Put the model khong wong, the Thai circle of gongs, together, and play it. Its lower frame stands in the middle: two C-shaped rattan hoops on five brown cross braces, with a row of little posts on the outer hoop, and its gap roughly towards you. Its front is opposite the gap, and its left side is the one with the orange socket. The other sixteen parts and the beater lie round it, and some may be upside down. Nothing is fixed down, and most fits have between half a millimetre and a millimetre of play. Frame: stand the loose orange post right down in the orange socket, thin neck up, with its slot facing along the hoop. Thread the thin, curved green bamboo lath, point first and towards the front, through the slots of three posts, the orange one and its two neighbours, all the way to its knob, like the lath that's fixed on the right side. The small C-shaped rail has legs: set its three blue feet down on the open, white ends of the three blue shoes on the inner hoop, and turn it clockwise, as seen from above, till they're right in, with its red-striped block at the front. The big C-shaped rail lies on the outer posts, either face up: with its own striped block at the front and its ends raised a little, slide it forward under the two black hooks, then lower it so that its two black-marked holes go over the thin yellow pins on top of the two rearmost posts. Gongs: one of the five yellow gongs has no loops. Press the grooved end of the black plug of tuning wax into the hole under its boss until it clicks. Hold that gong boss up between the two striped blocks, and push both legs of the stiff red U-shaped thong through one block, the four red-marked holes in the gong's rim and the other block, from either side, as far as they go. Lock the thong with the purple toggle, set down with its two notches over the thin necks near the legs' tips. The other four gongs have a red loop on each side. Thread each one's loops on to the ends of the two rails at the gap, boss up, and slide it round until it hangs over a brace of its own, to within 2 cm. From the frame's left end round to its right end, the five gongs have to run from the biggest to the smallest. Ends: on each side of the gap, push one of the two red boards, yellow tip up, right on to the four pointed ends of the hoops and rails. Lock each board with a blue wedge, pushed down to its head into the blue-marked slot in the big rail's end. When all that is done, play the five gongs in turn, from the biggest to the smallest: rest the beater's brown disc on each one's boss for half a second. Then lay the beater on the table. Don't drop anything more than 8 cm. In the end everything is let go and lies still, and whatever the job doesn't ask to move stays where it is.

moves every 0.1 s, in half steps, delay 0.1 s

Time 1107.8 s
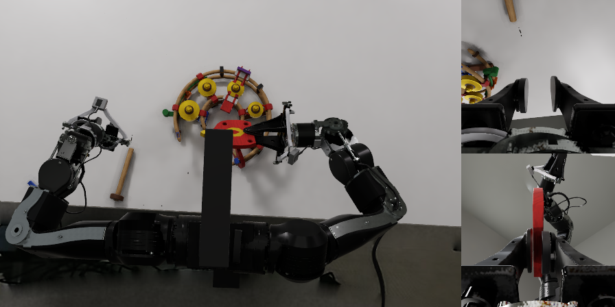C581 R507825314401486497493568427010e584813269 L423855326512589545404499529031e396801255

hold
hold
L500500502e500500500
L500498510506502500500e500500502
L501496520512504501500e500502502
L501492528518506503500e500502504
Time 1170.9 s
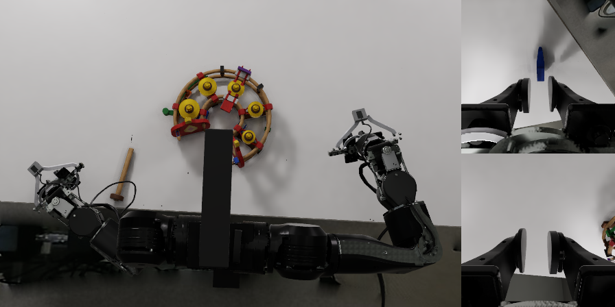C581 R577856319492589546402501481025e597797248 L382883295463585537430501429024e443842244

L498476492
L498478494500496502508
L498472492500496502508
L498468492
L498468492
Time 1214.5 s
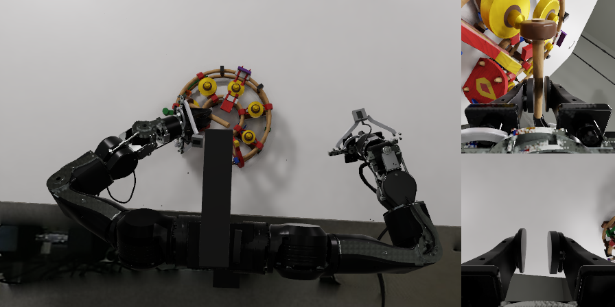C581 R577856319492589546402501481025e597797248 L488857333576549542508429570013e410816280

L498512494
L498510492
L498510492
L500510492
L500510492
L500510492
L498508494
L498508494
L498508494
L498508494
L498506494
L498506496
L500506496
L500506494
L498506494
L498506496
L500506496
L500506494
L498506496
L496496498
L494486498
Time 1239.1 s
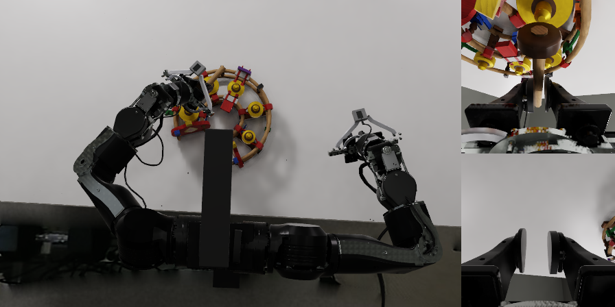C581 R577856319492589546402501481025e597797248 L486860352553574540429514569013e424821292

L500510496
L500510496
L500510496
L500508496
L502508496
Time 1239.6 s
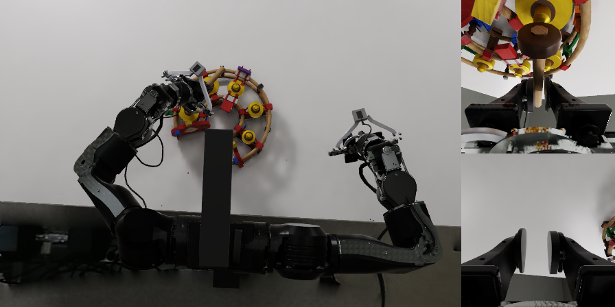C581 R577856319492589546402501481025e597797248 L486861352553575540429514569013e424821291

L502508496
L500510496
L500512496
L500512496
L500514494
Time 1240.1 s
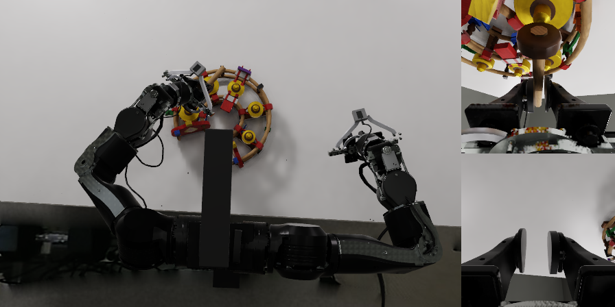C581 R577856319492589546402501481025e597797248 L486861353554574541429514569013e424821291

L500512494
L500514492
L498514492
L498514492
L498512492
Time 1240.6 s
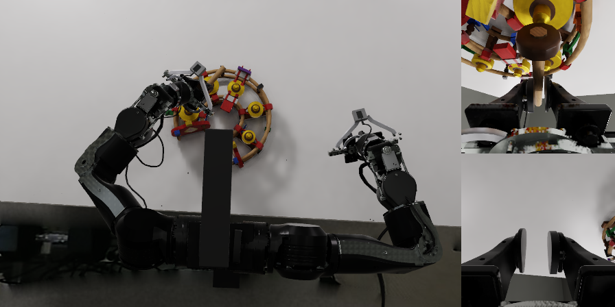C581 R577856319492589546402501481025e597797248 L486861353554574541429514569013e425821291

L498512492
L498512494
L498508496
L498508496
L498506496
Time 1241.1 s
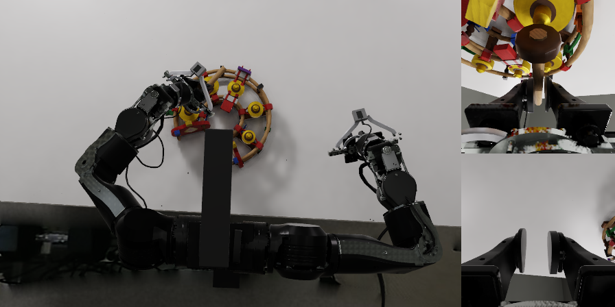C581 R577856319492589546402501481025e597797248 L486862353554574541429514569013e425821291

L498506496
L498506496
L498506496
L498504498
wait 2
L500494502
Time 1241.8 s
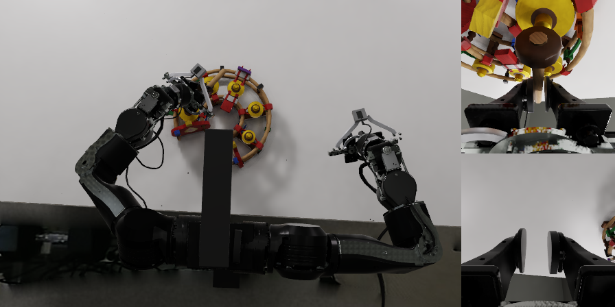C581 R577856319492589546402501481025e597797248 L486863352553575540429514569013e425822291

L500494502
L502494502
L504494502
L502496502
L502496502
L500484504
L500472504
L500462506
L498456510
L497454514506498498490
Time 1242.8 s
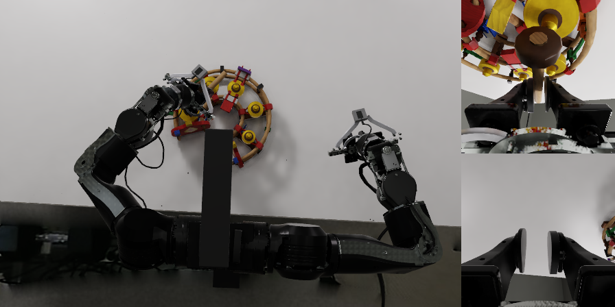C581 R577856319492589546402501481025e597797248 L486861350553576537430515570013e424821291

L499462514506498498490
L499474512
L498484510
L498486510
L500486510
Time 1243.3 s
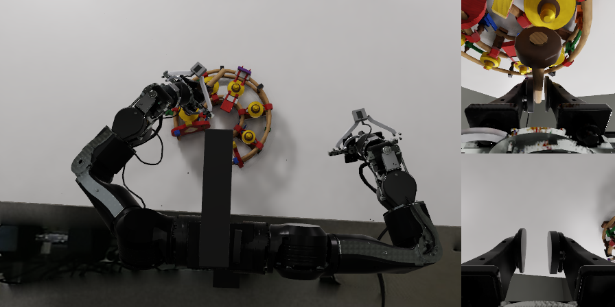C581 R577856319492589546402501481025e597797248 L486858350553576538430514570013e423820292

L500486510
L500490508
L500494506
L500496504
hold
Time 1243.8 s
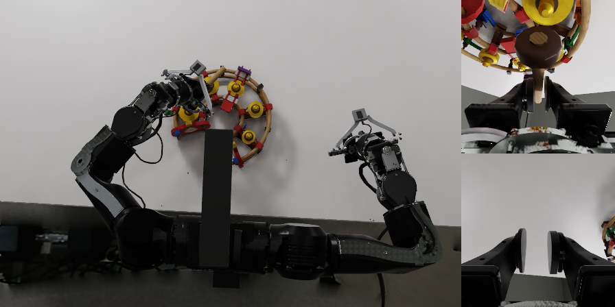C581 R577856319492589546402501481025e597797248 L486856352553575539429514569013e424819293

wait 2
L502500508e506502504
L511502528502498500490e521504515
L524506549502496498490e543508528
L543506562504498496490e564510537
L555508564e576506543
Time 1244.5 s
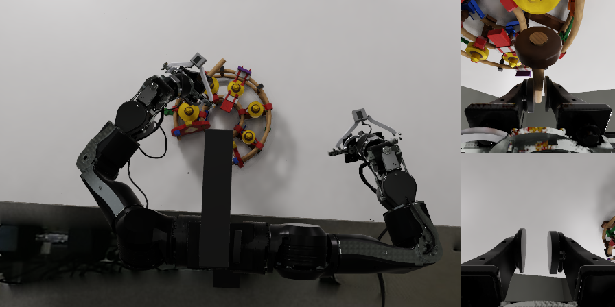C581 R577856319492589546402501481025e597797248 L487857360552574542427513567013e429820296

L562508557e582502543
L564508545498504498490e580498539
L557506532498506498490e567496529
L543504516e545496518
L524500505e522498509
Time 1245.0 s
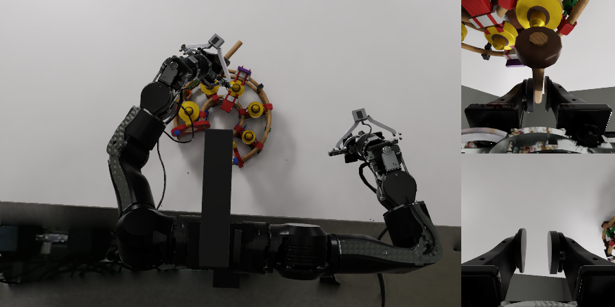C581 R577856319492589546402501481025e597797248 L498860370553574541428514568013e443820303

L510500500
L504502500
hold
L504500498
L506500498
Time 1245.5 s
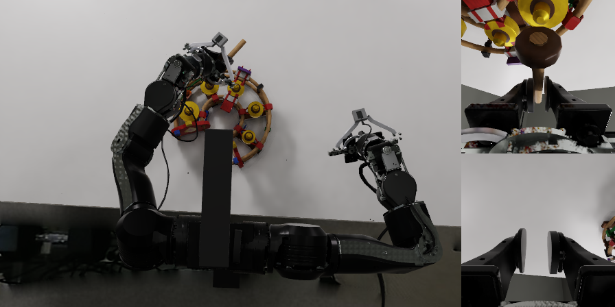C581 R577856319492589546402501481025e597797248 L499860371553574541428514568013e445820304

L504500498
hold
hold
hold
L500506500
L500508500498498500490
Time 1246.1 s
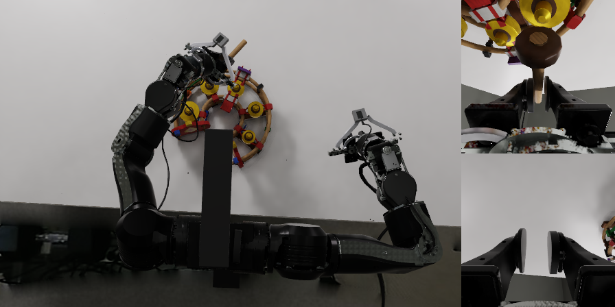C581 R577856319492589546402501481025e597797248 L500860370553574541429513569013e445820304

L500510498
L502510498
L500510500
L500510498
L500510498
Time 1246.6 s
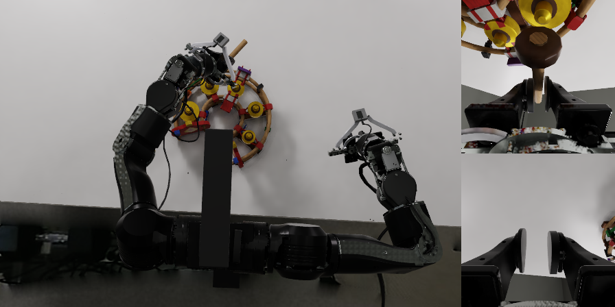C581 R577856319492589546402501481025e597797248 L500861371553574541428514568013e446820304

L500510496
L500512496
L500510496
L500510496
L500510496
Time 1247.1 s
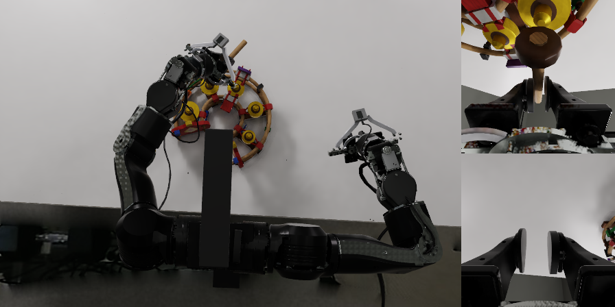C581 R577856319492589546402501481025e597797248 L500862371553574542428514568013e446820304

L500510496
L502510496
L502510496
L502510496
L500510496
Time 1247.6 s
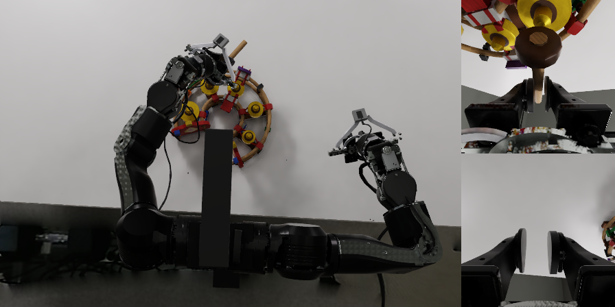C581 R577856319492589546402501481025e597797248 L500863371553574542428514568013e446821304

L500510496
L500510496
L500510496
L500510496
L500510496
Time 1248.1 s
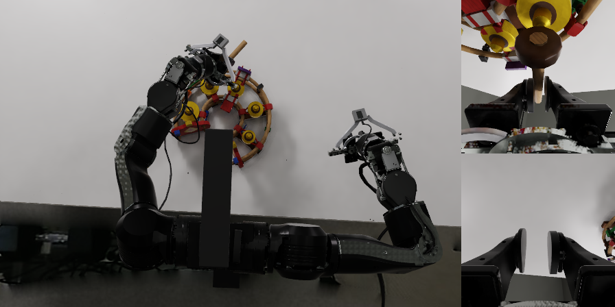C581 R577856319492589546402501481025e597797248 L500863371554573542428514568013e447821304

L500510496
L500510496
L500510496
L500508494
L500508494
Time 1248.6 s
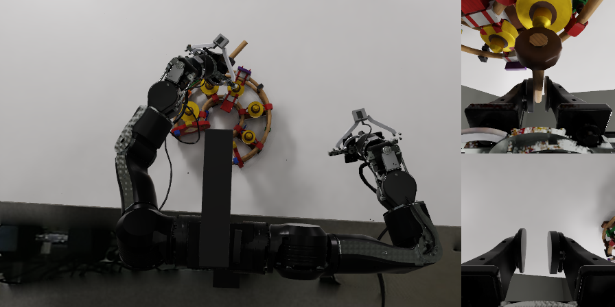C581 R577856319492589546402501481025e597797248 L500863371554573542428514568013e447821304

L500506496
L500506496
L498506496
L498504496
L498504498
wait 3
L498490500
L498478500
L500464504
L503452514506498496490
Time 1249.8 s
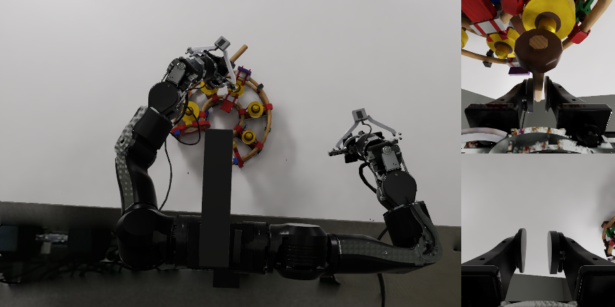C581 R577856319492589546402501481025e597797248 L500864368552576538428515568013e446821304

L501448518508498496490
L501448518508498496490
L499458518508498496490
L501470516506498496490
L501476516506498496490
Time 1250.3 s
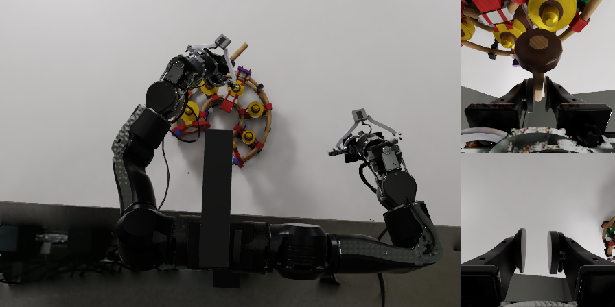C581 R577856319492589546402501481025e597797248 L500860368552576539428514568013e445820304

L501474516506498496490
L503474516506498496490
L503476516506498496490
L501482512506498496490
L500488506
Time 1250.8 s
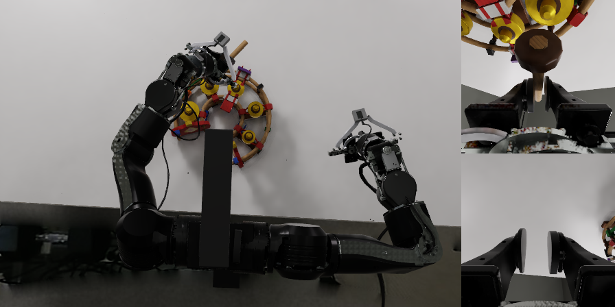C581 R577856319492589546402501481025e597797248 L500857370553575541428514568013e445820304

L500494504
hold
L514500499e504498504
L546504496502502496490e514492511
L576512491502504494490e527486517
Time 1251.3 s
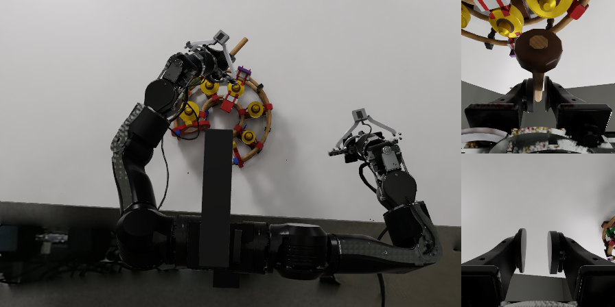C581 R577856319492589546402501481025e597797248 L502856371554573543427515567013e446819305

L590518486504504496490e537482522
L580518487506504500490e537482520
L552512490504504504490e527486515
L524506495e514492507
L508502500
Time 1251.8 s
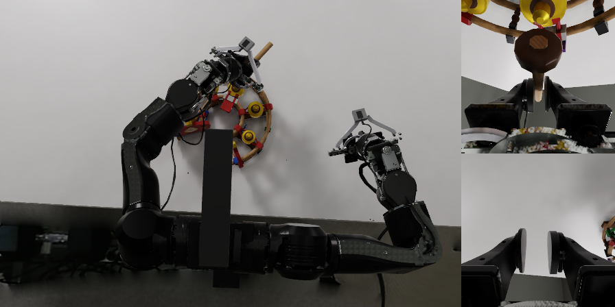C581 R577856319492589546402501481025e597797248 L517859369556571544428514568013e451816309

hold
hold
L504502498
L502502498
hold
hold
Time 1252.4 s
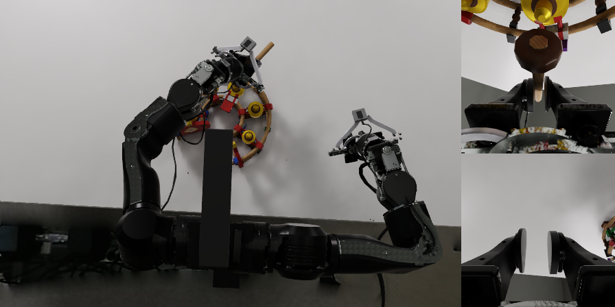C581 R577856319492589546402501481025e597797248 L517859369556571544429514569013e452815309

hold
L502504500
L502508498
L502510498
L500512496
L500512496500498500490
L500512494
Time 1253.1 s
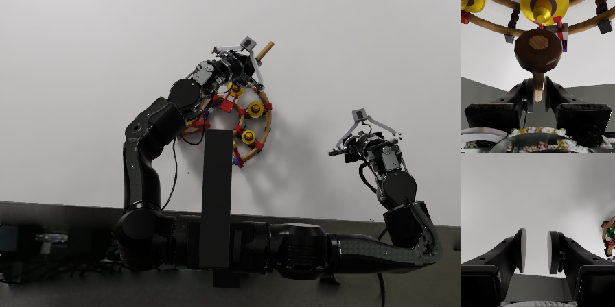C581 R577856319492589546402501481025e597797248 L517860369555570545428514568013e452816309

L502512494
L502510496
L502508496
L500508496
L500510496
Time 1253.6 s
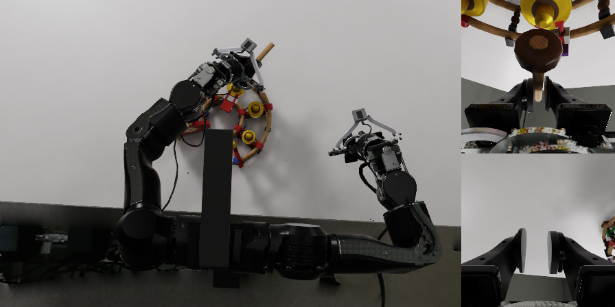C581 R577856319492589546402501481025e597797248 L517862369555570545427514567013e453816308

L500512496
L500510496
L502508494
L500508496
L502508496
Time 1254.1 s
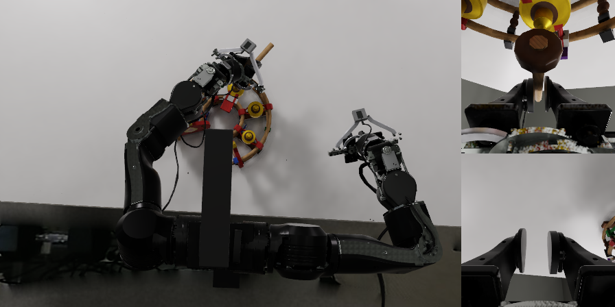C581 R577856319492589546402501481025e597797248 L517863369555570545427514567013e453817308

L500508496
L502508494
L500508496
L500508496
L500510496
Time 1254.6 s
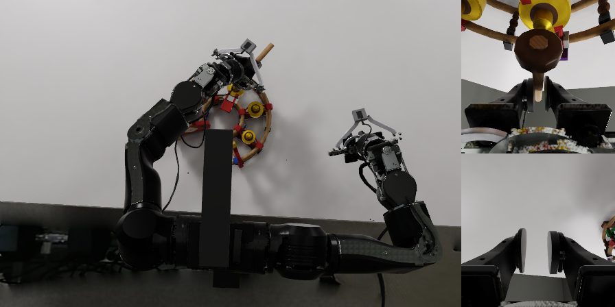C581 R577856319492589546402501481025e597797248 L517863369555570545427514567013e453817308

L500510494
L500510494
L500510494
L498510494
L498510494
L498510494
L498510494
L498510494
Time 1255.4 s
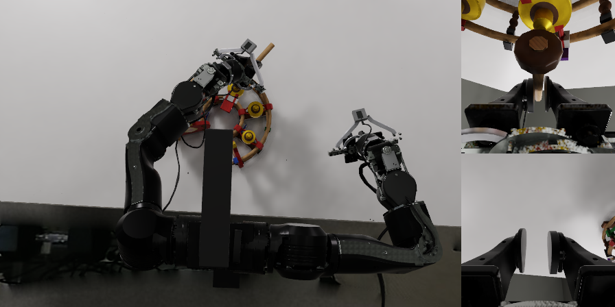C581 R577856319492589546402501481025e597797248 L518863369556569546427514567013e454817308

L498508494
L498506494
L498506496
L498504496
hold
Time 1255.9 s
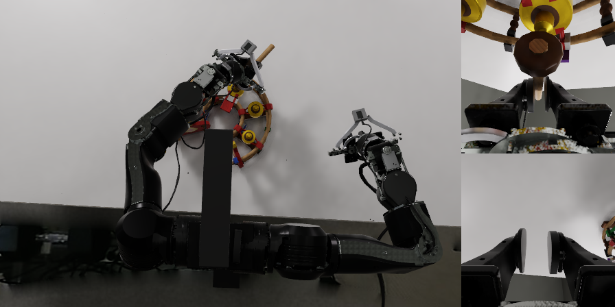C581 R577856319492589546402501481025e597797248 L518864369556570545428514568013e454817308

hold
hold
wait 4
L500486502
L500474504
L500462508
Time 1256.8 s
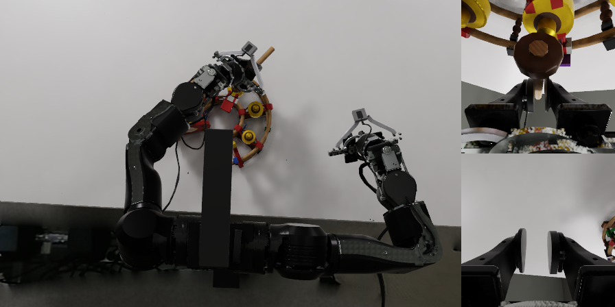C581 R577856319492589546402501481025e597797248 L518865367555572542428514568013e453817308

L499454516506498496490
L501448518508496494490
L499452518506496496490
L501464516506498496490
L501472518506498496490
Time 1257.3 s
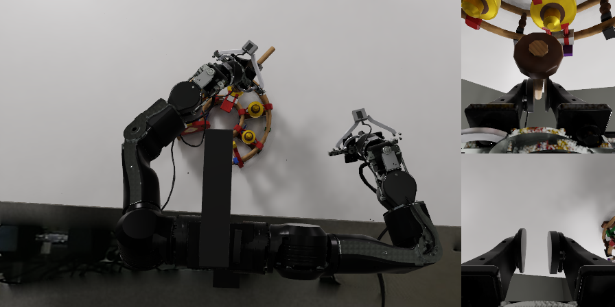C581 R577856319492589546402501481025e597797248 L518859367555572543428514568013e451816308

L501478516506496496490
L501480516504496496490
L501480516504498496490
L501480516506498496490
L503484512
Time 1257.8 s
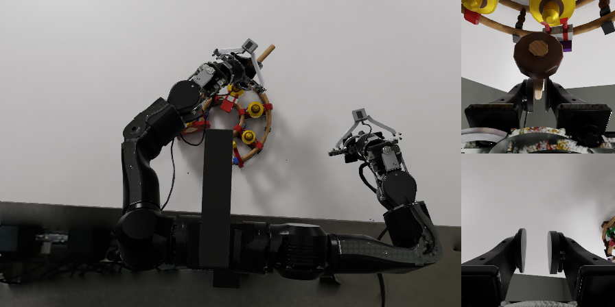C581 R577856319492589546402501481025e597797248 L518858368555571544428514568013e451816309

L500492506
L498496504
L498496504
hold
hold
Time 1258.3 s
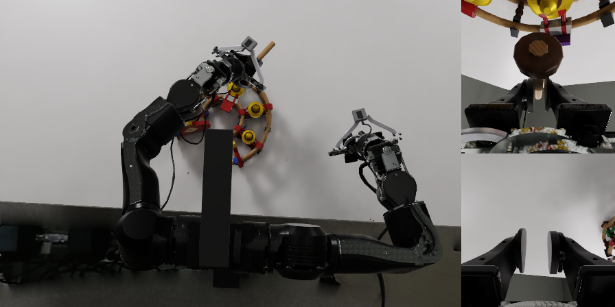C581 R577856319492589546402501481025e597797248 L518857369555570545427514567013e451816308

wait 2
L517508481e506510494
L554518444502502498490e515532479
L586524404504504494490e525550465
L586520402502506492490e527548465
L553512436498506494490e517526479
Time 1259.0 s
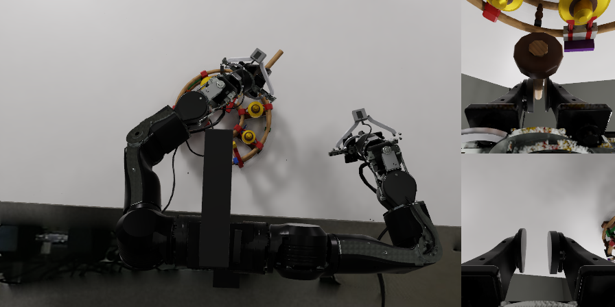C581 R577856319492589546402501481025e597797248 L528859358556567549427513567013e453820306

L519508475
L502506494
L502504496
L502504496
L502504496
L502504494
L502502496
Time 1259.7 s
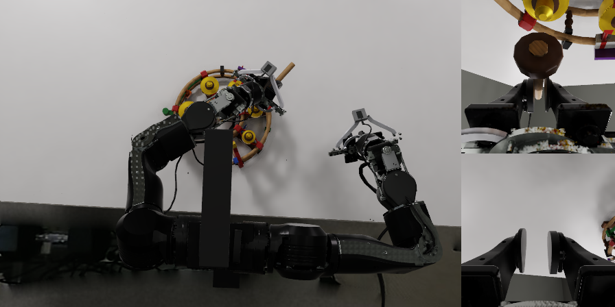C581 R577856319492589546402501481025e597797248 L530859355557567547428514568013e455823303

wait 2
L500504498
L500508498502502500490
L502510498
L502510498502502498490
L500510498
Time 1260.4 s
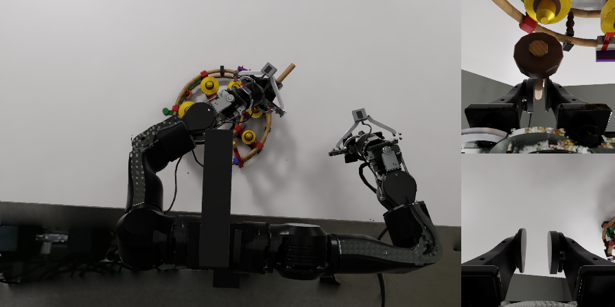C581 R577856319492589546402501481025e597797248 L531860355558566548428514568013e455823303

L498510498
L500508500
L500508500
L500508500
L500506498
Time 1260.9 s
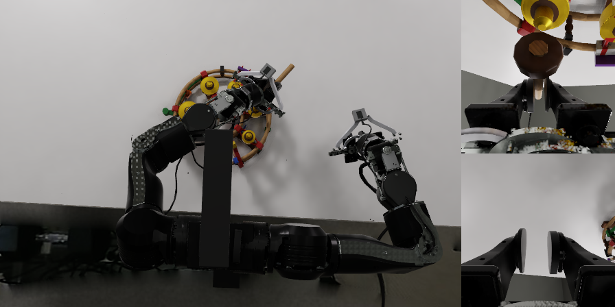C581 R577856319492589546402501481025e597797248 L530862355558565548428514568013e455824302

L500504500
L502506500
L502506500
L502504498
L504504498
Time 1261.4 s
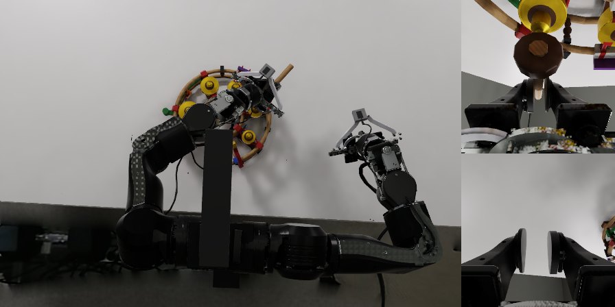C581 R577856319492589546402501481025e597797248 L530863355558566548428514568013e455824302

L502504498
L502504498
L502504498
L502506498
L502508498
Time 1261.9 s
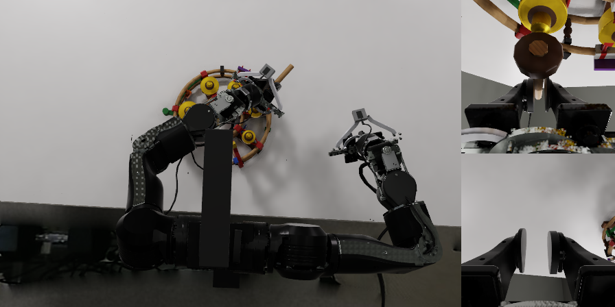C581 R577856319492589546402501481025e597797248 L530863355559565548428514568013e455824302

L502508498
L502508496
L500508496
L500508496
L500508496
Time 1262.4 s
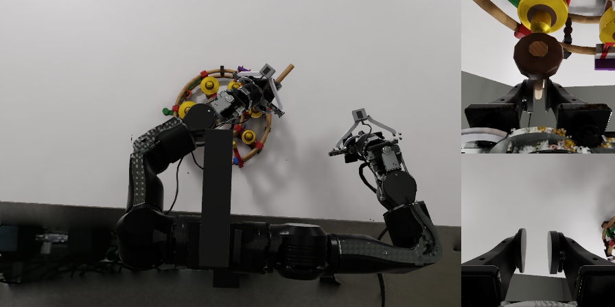C581 R577856319492589546402501481025e597797248 L530863355559565548428514568013e455824302

L500508496
L500506496
L500506496
L500504496
L498504498
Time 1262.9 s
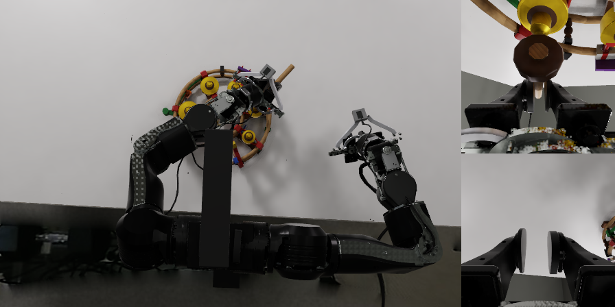C581 R577856319492589546402501481025e597797248 L531864355559565548428514568013e455824302

L498504498
L498504498
hold
L498490500
L498478502
L500464506
L501452516508498496490
L501446520508496496490
L501454518506496496490
